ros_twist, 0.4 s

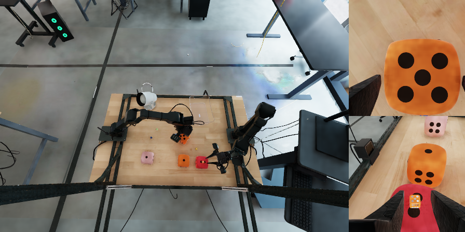R -204 -204 128, -18 88 -44, 98 20 0, 27. L -18 -46 91, -19 -28 -94, -82 57 -1, 79. Camera -319 29 1056, 42 -1 -91, 2 -100 1

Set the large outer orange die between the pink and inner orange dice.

right_twist: {linear: {x: 0.000, y: 0.000, z: 0.000}, angular: {x: 0.00, y: 0.00, z: 0.00}}
right_gripper: {position: 0.027}
left_twist: {linear: {x: -0.006, y: -0.006, z: -0.035}, angular: {x: 0.01, y: 0.01, z: -0.01}}
left_gripper: {position: 0.065}
